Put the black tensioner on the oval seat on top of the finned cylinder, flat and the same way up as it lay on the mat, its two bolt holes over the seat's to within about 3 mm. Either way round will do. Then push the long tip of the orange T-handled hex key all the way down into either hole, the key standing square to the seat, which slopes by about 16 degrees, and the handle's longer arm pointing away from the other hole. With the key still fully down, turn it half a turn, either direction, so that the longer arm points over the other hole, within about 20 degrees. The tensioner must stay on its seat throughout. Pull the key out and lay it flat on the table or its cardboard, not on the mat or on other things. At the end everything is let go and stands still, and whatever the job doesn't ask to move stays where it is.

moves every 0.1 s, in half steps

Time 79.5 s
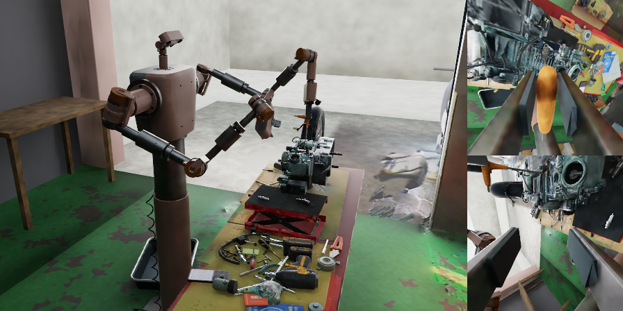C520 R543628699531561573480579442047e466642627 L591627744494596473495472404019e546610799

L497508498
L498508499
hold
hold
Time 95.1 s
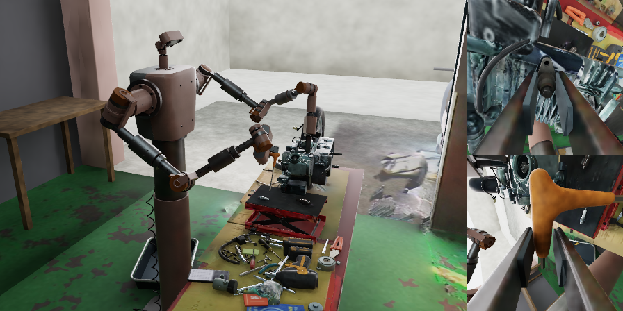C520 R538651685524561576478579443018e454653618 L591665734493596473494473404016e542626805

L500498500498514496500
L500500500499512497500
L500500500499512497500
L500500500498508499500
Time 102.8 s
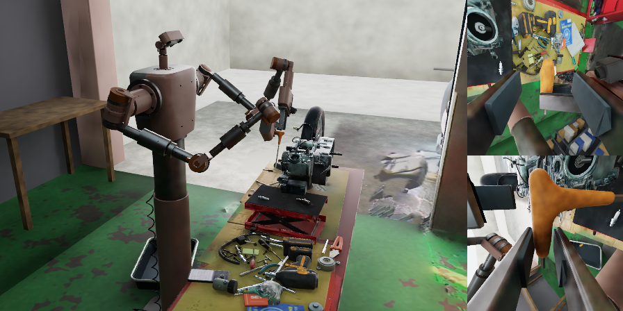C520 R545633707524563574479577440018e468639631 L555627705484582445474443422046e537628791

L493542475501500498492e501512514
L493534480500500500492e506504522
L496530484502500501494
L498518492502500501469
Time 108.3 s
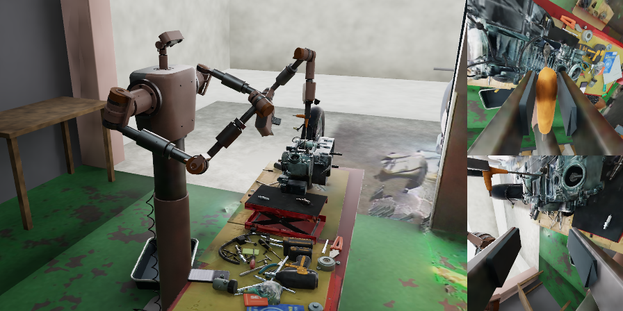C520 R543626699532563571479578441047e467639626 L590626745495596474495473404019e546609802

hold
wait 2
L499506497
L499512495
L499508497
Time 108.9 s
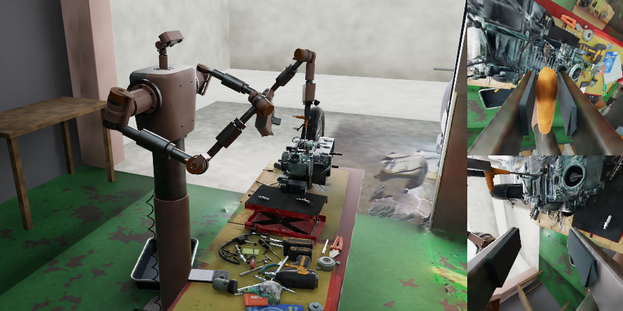C520 R543626699532563571479578441047e467639626 L590628745494596474495473404019e546610801

hold
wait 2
L499502497
L500506496
L499506497
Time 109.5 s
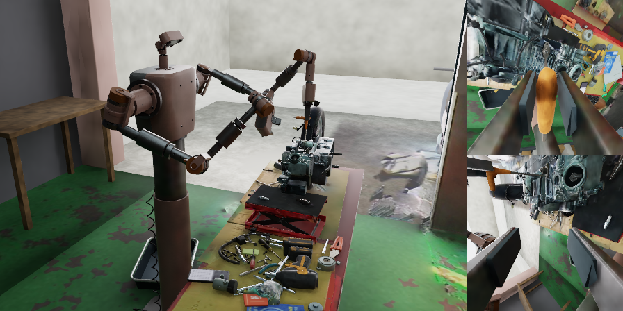C520 R543626699532563571479578441047e467639626 L590628744494596474495473404019e546611801

hold
hold
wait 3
L498504499
L498504499
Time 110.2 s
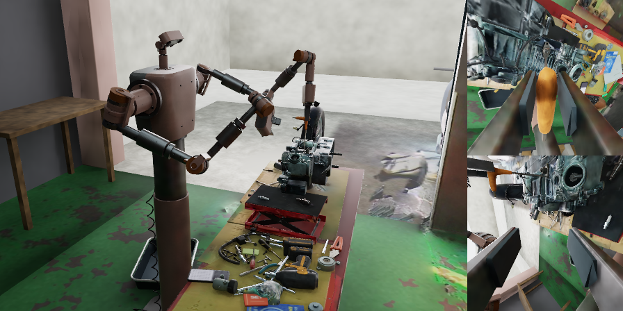C520 R543626699532563571479578441047e467639626 L590629744494596474495473404019e546612801

L500504500
L500504500
L499506497
L499506497
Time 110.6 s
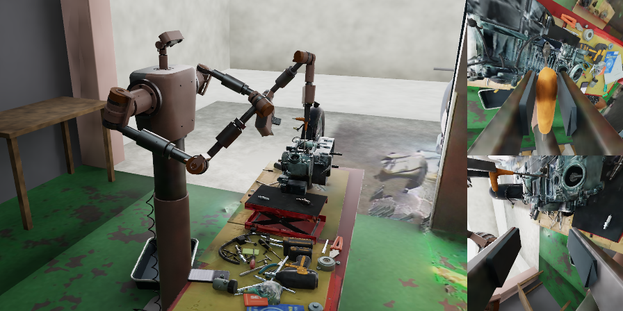C520 R543626699532563571479578441047e467639626 L590630744494596474495473404019e546612801

L500504500
hold
L501502498
L501504498e497504489
L498506499e495506488
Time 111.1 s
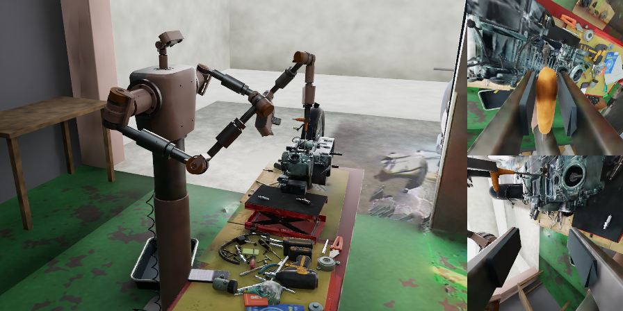C520 R543626699532563571479578441047e467639626 L590630744495596474495473404019e545613801

L499506497
L499506497
L499504497
L500500500
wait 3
L497500501
hold
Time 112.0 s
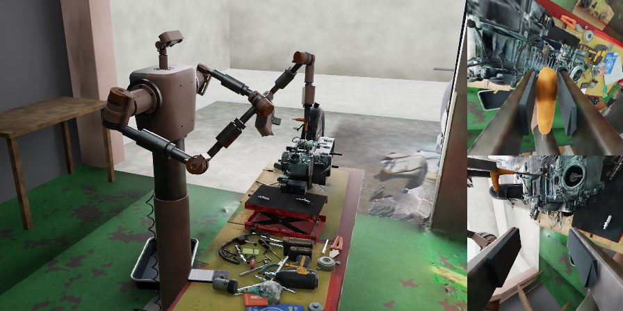C520 R543626699532563571479578441047e467639626 L590631744495596474495473404019e545614800

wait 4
L498500499
L496500500
hold
hold
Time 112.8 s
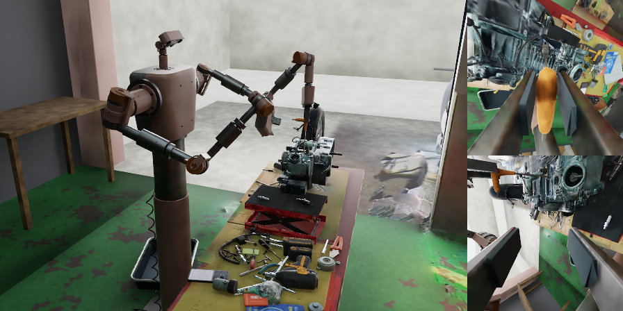C520 R543626699532563571479578441047e467639626 L589631743495596473495473404019e545614800

hold
hold
L501506498
L500514496
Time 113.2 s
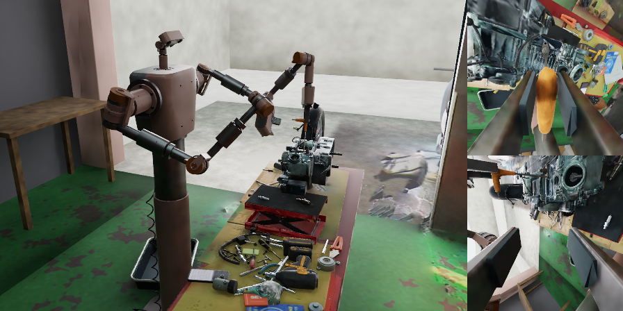C520 R543626699532563571479578441047e467639626 L589632743495596473495473404019e545614800

L499518495
L500516496
L501508498
hold
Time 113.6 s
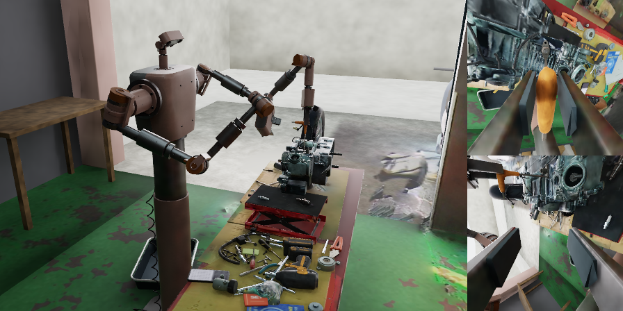C520 R543626699532563571479578441047e467639626 L589634743494596474495473404019e544616800

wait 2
L499500497499514495490
L499498497498528492490
L501500498496552486490
L501500498495570481490
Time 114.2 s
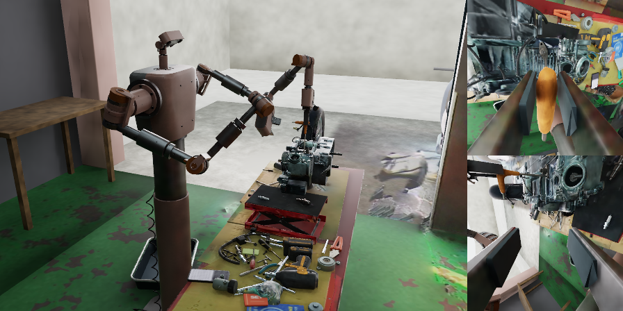C520 R543626699532563571479578441047e467639626 L589634742495596473465473410019e545615802

L498500499493586475490
L500500500493600473490
L499500502493604473490e506492517
L499498502493604473490e505494512
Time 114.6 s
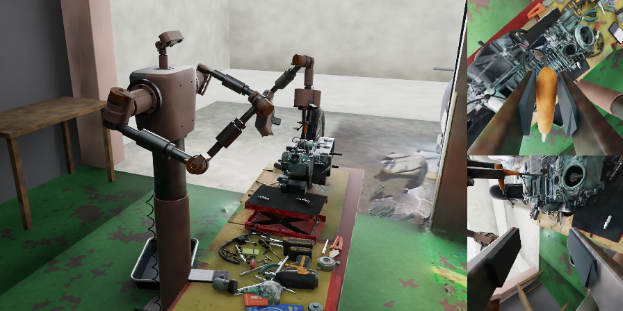C520 R543626699532563571479578441047e467639626 L589634742495596472409484463019e547613807

L497500501493604473490
L497500501491604472490
L499500502491604472490
L499500502493604473490
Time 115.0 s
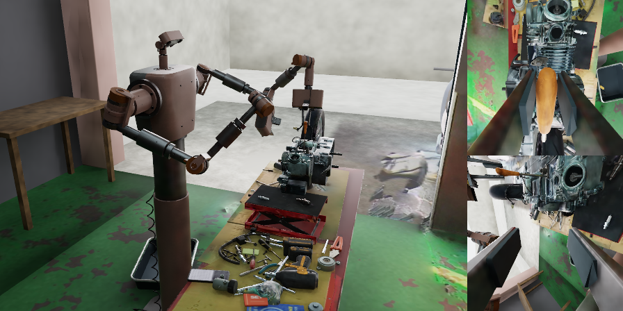C520 R543626699532563571479578441047e467639626 L588634742493596471405503532019e548611811

L499500502494604471490e502494501
L499500502493602473490e499500497
L497500501492596474490
L499500502493592475490
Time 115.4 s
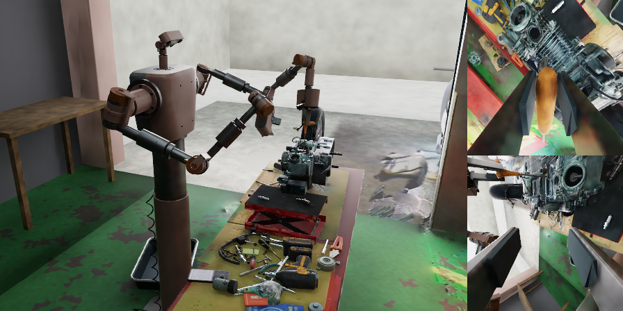C520 R543626699532563571479578441047e467639626 L588634743492596473466523591019e548609812

L501500503496574479490
L500500500496554486490e500502493
L500500500498532492490e496510486
L498500499498516496490
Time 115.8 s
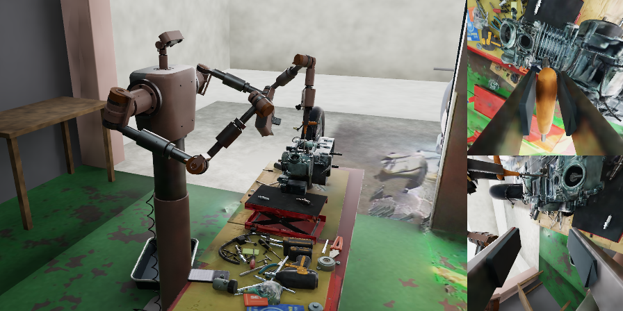C520 R543626699532563571479578441047e467639626 L588634743491596474502527596019e548608811

L500500500499508497490
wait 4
L499494502
L501488503
L500486504
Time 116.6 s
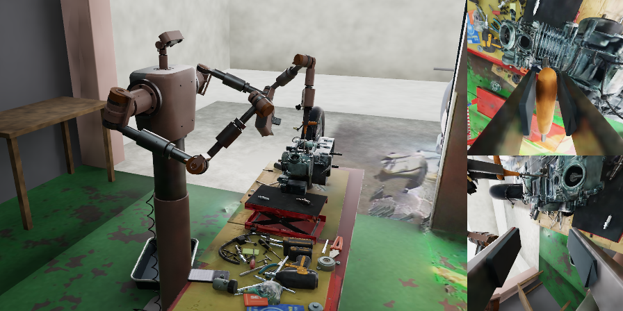C520 R543626699532563571479578441047e467639626 L588634743491596474505527596019e548609811

L500486504
L500486504e497504485
L500486504e497506482
L499486502
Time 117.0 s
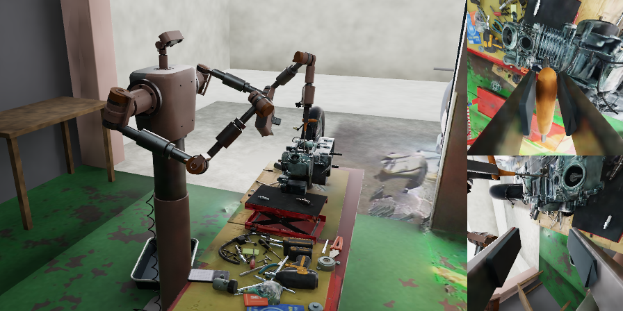C520 R543626699532563571479578441047e467639626 L588631743491596474505527596019e548608809

L502486504
L501486505
L501484505
L501490503e498502487
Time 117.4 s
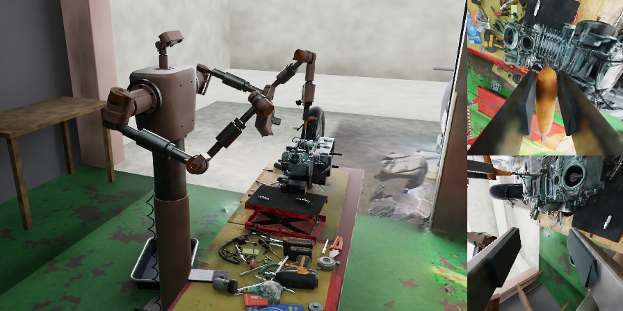C520 R543626699532563571479578441047e467639626 L588628744491596474505527596019e548607809

L499496502e496506486
hold
hold
hold
L499474502500492504490
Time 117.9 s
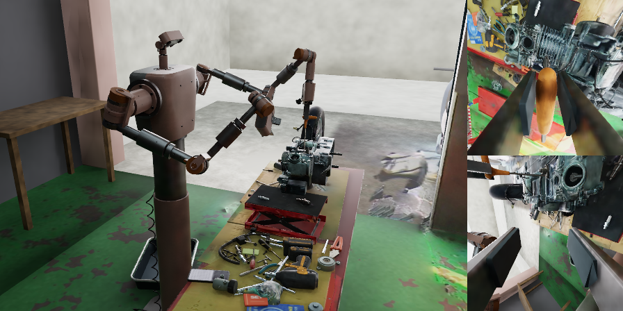C520 R543626699532563571479578441047e467639626 L588627745491596474504527596019e548607807

L498448503499484506490
L482452478500450516490
L464468454498420527490
L453480438498410531490e478528430
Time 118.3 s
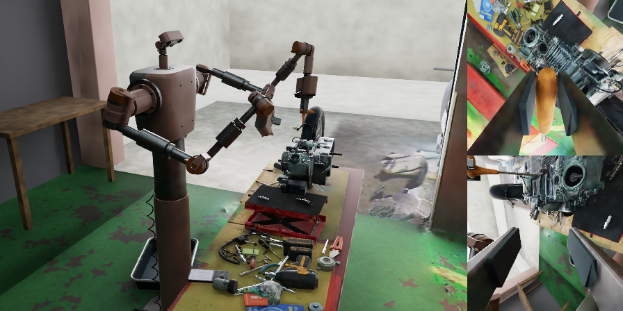C520 R543626699532563571479578441047e467639626 L584619740490595470466525591019e547604802

L451486437501406535490e474532425
L450494434499406538490
L454500439499406541490
L455512442501408542490
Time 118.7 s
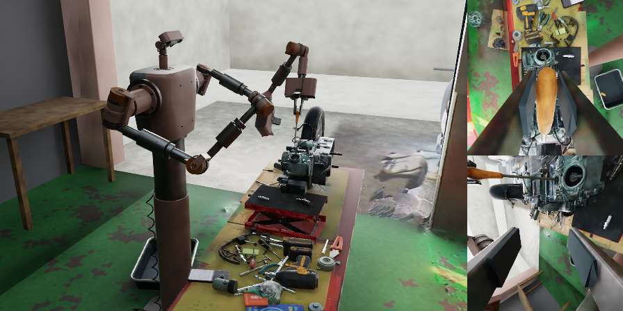C520 R543626699532563571479578441047e467639626 L575617728488592462409505542019e542611788

L452520443500408544490e468546459
L451530444501408547490e467552469
L455536446503412548490
L455544446503414548490
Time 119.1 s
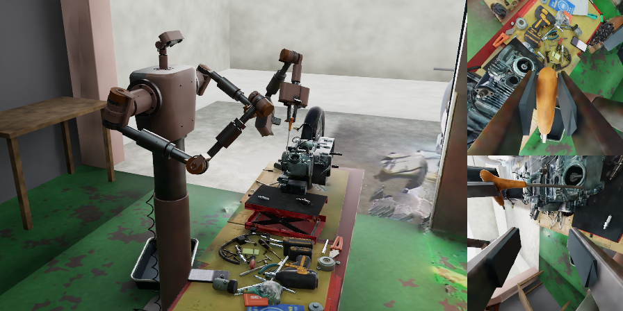C520 R543626699532563571479578441047e467639626 L566624716486587454412468466019e533622778

L450546446503414550490e449560464
L455544453503424548490e458556481
L463542460502436540490
L470534464502448533490
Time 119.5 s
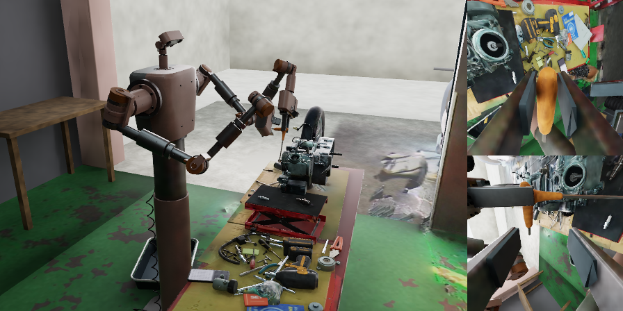C520 R543626699532563571479578441047e467639626 L558631708485584448453447429019e525632772

L472526465501460526490e486532508
L480514470501478514490e502516517
L487504474
L496498486
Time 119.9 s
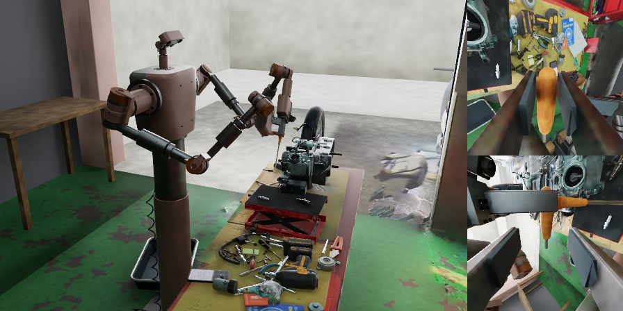C520 R543626699532563571479578441047e467639626 L554635701484582445473443422019e523636773

L499498495e508498507
Le507500508
hold
hold
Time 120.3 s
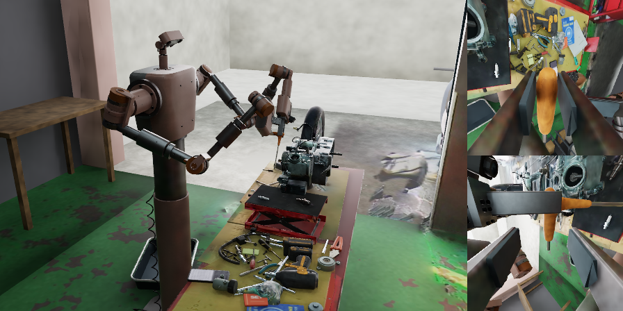C520 R543626699532563571479578441047e467639626 L553635700484582446473443422019e524636774

hold
R502516513500496504500
R504530525501492510500
R505534531503494511492 Le523498532
R506532529504496509492 Le531496543
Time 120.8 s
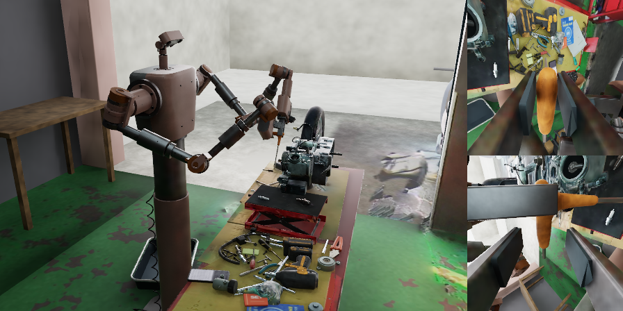C520 R544631703526564572477577441042e468639628 L553635700483582445474443422019e525635776

R505524524502496504490 L502502504
R505518519502498501492
R503510511500500500472 Le521496531
R500504504500500500474 Le521496531
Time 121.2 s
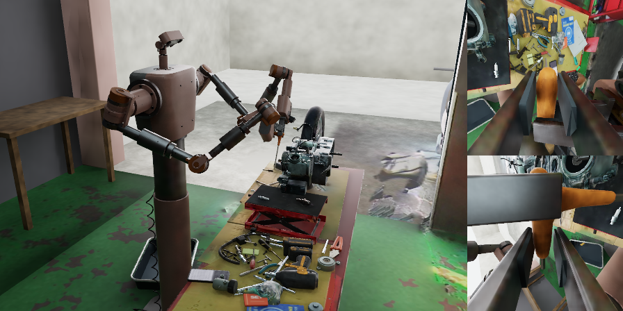C520 R545635707524563574477577441018e468640631 L553635700484582446473443422019e528635780

R499500502500500500491
R500500500500500500491
R500500500500500500491
L500500500500500500522
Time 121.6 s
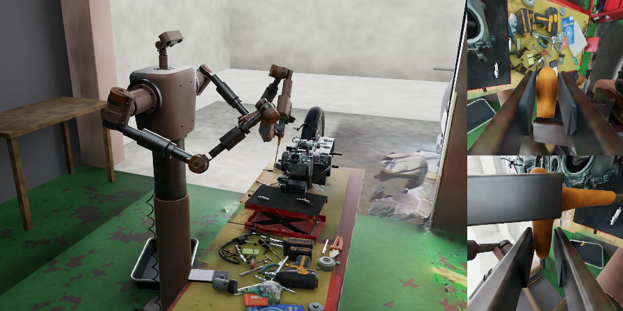C520 R545635707524563574477577441018e468640631 L553635700484582446473443422024e529635781

L500500500500500500522
L500500500500500500510
hold
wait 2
R496520484 L501486510
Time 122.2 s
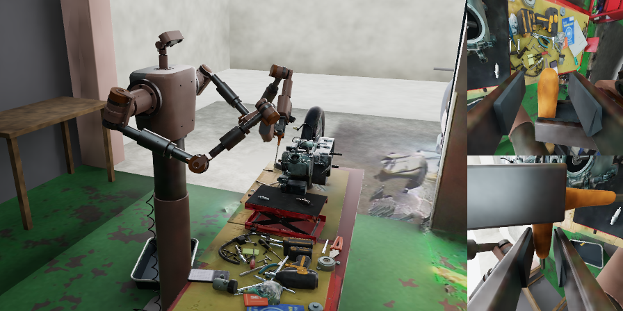C520 R545635706524563574477577441018e467641630 L553634700484582446473443422040e530634782

R491542467 L505470519
R479562432 L508462523e535470536
R470570404 L508460526e540466546
R455578393494494499490 L509472524
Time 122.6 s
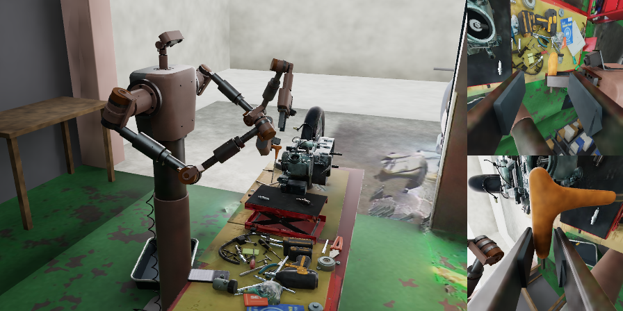C520 R540648692523564573478577440018e459649622 L555627705484582445474443422040e535629787

R442582397488484497490 L505480515
R424590415478472494490 L503490506e517486523
R415596428470462492490 L501496503e518486529
R410598436467458490490
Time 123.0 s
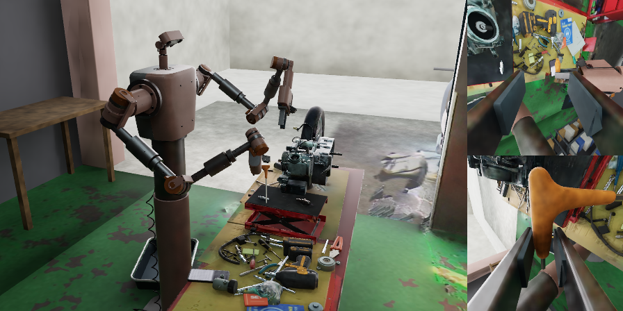C520 R527664677513573567494568427018e450655612 L555625706484582445473443422040e538627791

R410598439467458490490e454524464
R409600438467458490490e450526467
R409598438467458490490 Le510492519
R409598438466458492490 Le512490523
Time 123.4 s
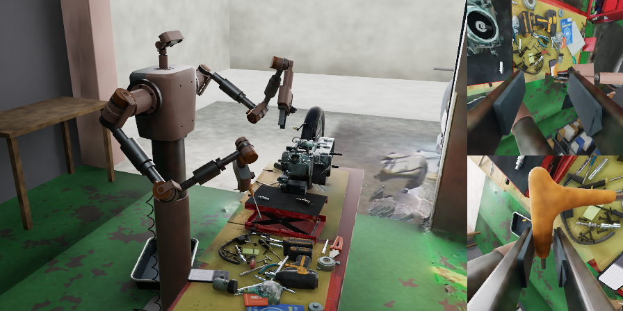C520 R508683665501587550525548416018e440659604 L555625706484582445474443422040e539626792

R409598438464456491490
R409598438465456489490
R407598437467458490490
R407598437467458490490
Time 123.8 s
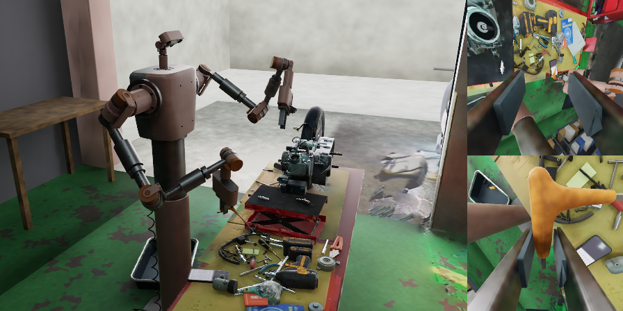C520 R487706651496597523559521422018e425663594 L555626706484582446473443422040e539625794

R408598440467458490490 Le511492518
R422592448470464492490 Le510490519
R434586458476470493490
R454580471484480495490e444514493
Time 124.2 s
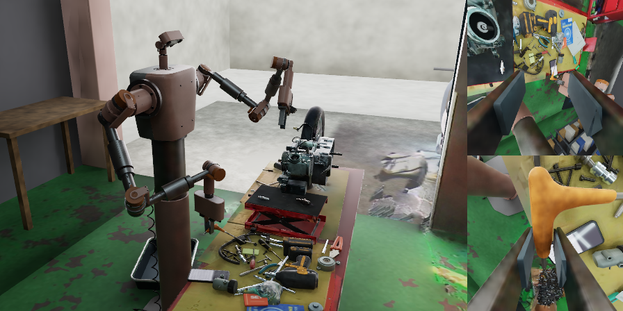C520 R473724641499600504577503436018e412664587 L555626706484582446473443422040e540624796

R467578481489488498490e453518505
R483576490496494500490
R489578496
R494574499
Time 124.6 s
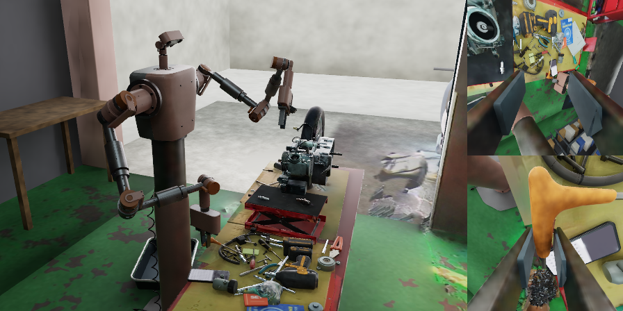C520 R471737639500600501580500440018e405667589 L555626706484582446473443422040e541624796

R496570500
R497552501e481522528
R497536501e483520529 Le506494510
R499518502 Le506494510
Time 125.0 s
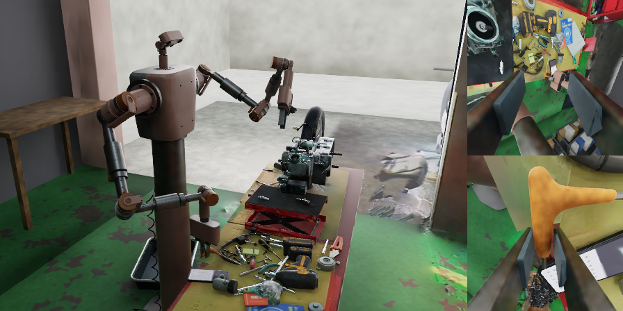C520 R470749638499600500580501440018e402670593 L555625706484582446473443422040e541624797

R500506500
hold
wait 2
R499516502498502499490
R498534503498506499490
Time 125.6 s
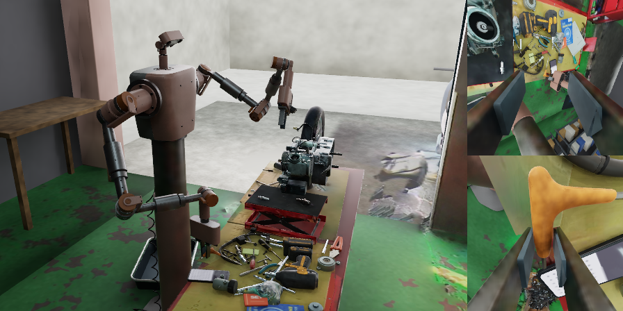C520 R470751639501600500579500439018e401671594 L555626706484582446473443422040e541623797

R498534503
R497526501501504503490
R499520502e493510517
R499516502e490510517
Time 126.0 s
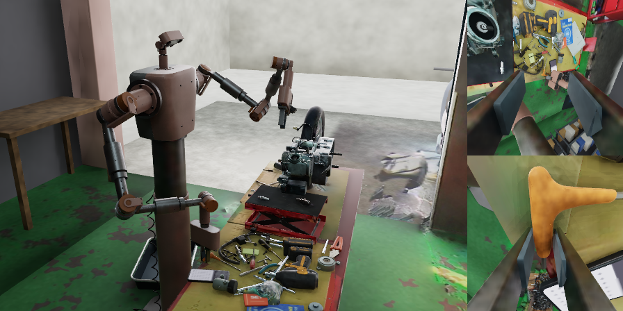C520 R470756639500600500578500437018e400672596 L555626706484582446473443422040e541623797

R499508502
R498504499
hold
hold
hold
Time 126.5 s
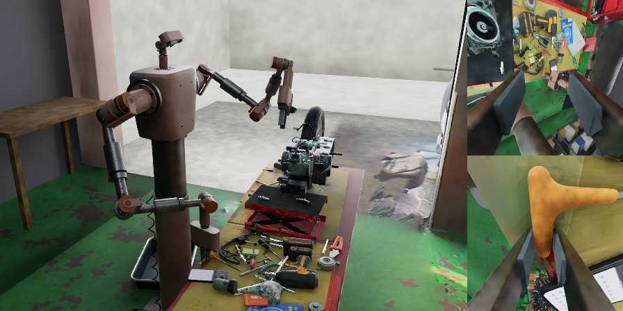C520 R470757639500600500578500437018e400673597 L555626706484582446473443422040e541623797

R500500500500500500517
R500500500500500500517
R500500500500500500507
hold
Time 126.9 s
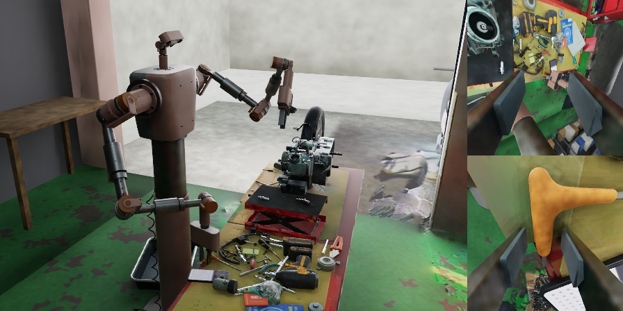C520 R470757639500600500578500437034e400673597 L555625706484582446473443422040e541623797

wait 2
R500480500
R500460500
R500440500500500500505
R500428500500500500505
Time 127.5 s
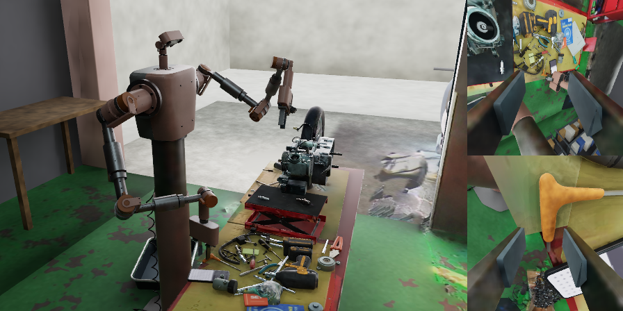C520 R468749640498600500578501437038e400672596 L555625706484582446473443422040e541623797

R503434499
R504444500
R503462499
R503474499
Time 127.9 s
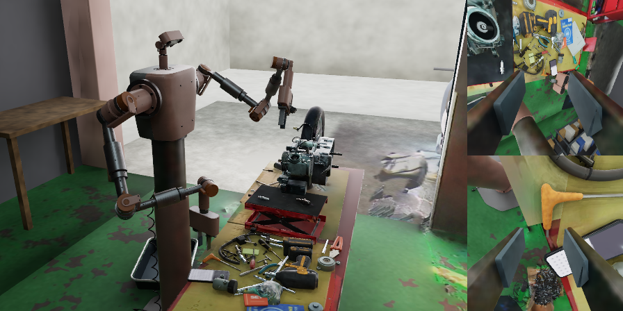C520 R469739640499600500578501437038e402671594 L555625706484582446473443422040e541623797

R501486498
R500494500
hold
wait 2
L521510519504496500500
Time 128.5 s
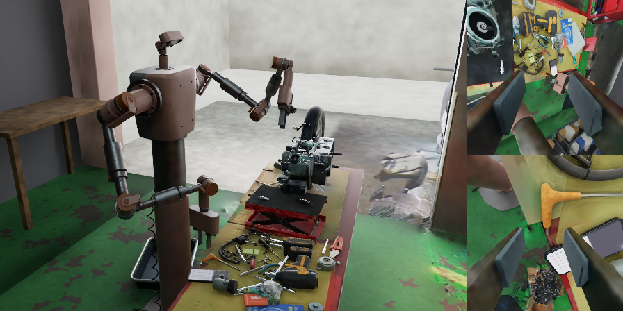C520 R469738640499600500578501437038e402671594 L555626707484583446474444422040e542623798

L541518537511490502500
L566530561517484503500
L585536577521482503500
L592540585524480502500
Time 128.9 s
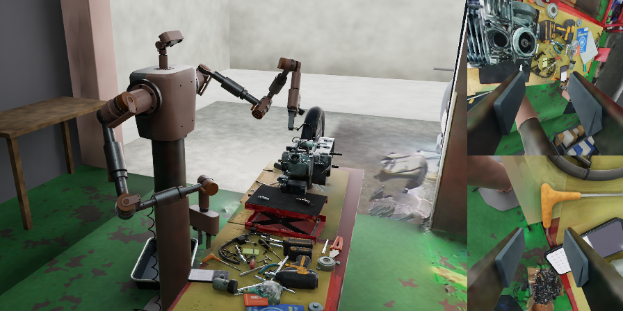C520 R469738640499600500578501437038e402671594 L567631717487587453482452414040e544621803

L592540585524480502500e509482517
L590538584523480504500e507482511
L584536578523480504500
L566536561519484504500
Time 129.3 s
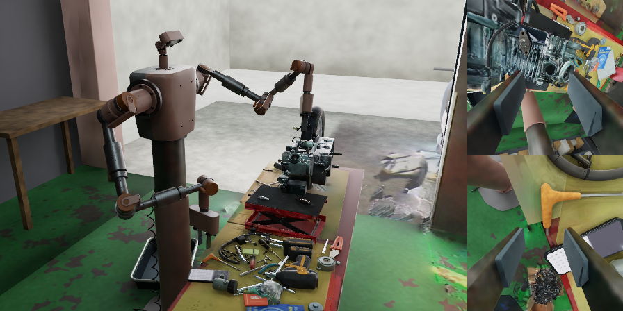C520 R469738640499600500578501437038e402671594 L586640735491594468496468405040e546616807

L552540546513486501500
L526548519508492502500
L509556501e489532487
L500546493e487536483
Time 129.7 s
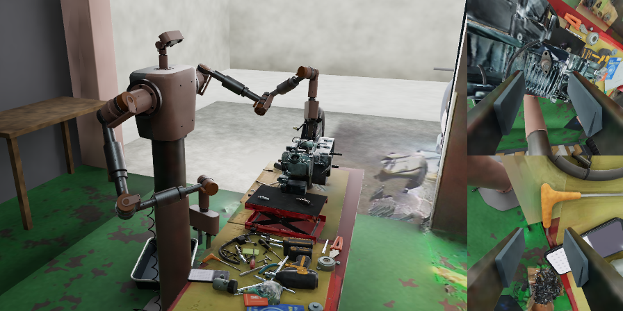C520 R469738640499600500578501437038e402671594 L593649739492596473502473404040e546617807

L494536490
L497518494
L499508497
hold
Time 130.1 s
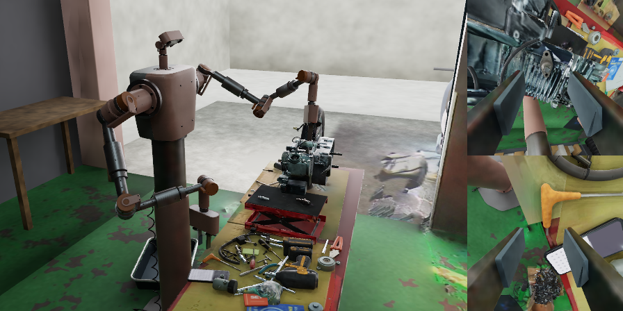C520 R469738640499600500578501437038e402671594 L592652738492596473502473404040e544620806

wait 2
L499520495
L495540488502498501500
L495544488502496501500
L495540488
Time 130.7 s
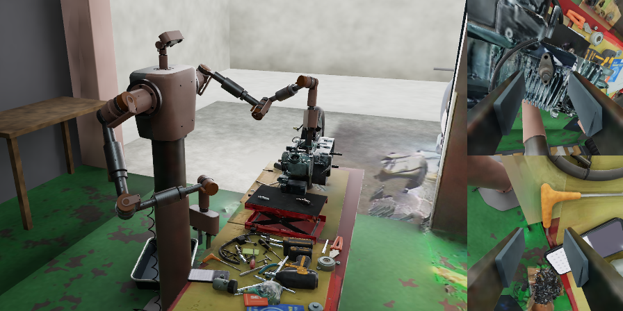C520 R469738640499600500578501437038e402671594 L592659736492596473503473404040e543623805

L498530492
L497524494
L499512497
L498506499
